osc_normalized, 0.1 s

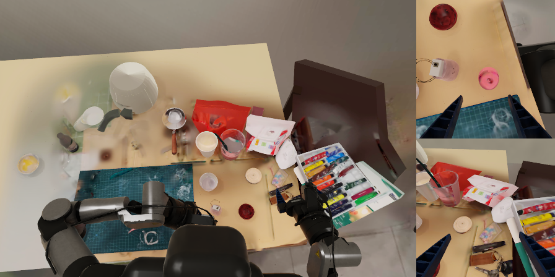R 345 -309 176, 80 23 -56, 27 -96 0, 101. L 218 11 84, -6 -48 -88, -99 12 1, 64. Camera 66 -34 1246, 39 2 -92, 5 -100 0

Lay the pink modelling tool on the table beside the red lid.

[0.000, 0.000, 0.000, 0.000, 0.000, 0.000, -1.00, 0.075, 0.140, 0.013, 0.021, 0.001, 0.100, 0.08]
